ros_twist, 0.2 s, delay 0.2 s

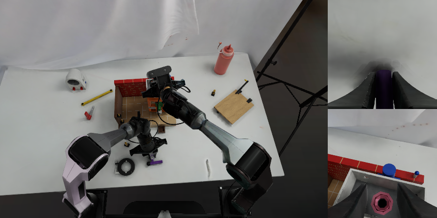R 428 3 261, 75 23 -63, 30 -95 1, 35. L 191 47 21, -32 -15 -93, 28 -96 6, 18. Camera -7 -10 940, 42 0 -91, -3 -100 -1

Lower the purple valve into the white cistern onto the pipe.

right_twist: {linear: {x: 0.000, y: 0.000, z: 0.000}, angular: {x: 0.00, y: 0.00, z: 0.00}}
right_gripper: {position: 0.035}
left_twist: {linear: {x: -0.011, y: 0.003, z: 0.038}, angular: {x: 0.00, y: 0.00, z: 0.00}}
left_gripper: {position: 0.000}
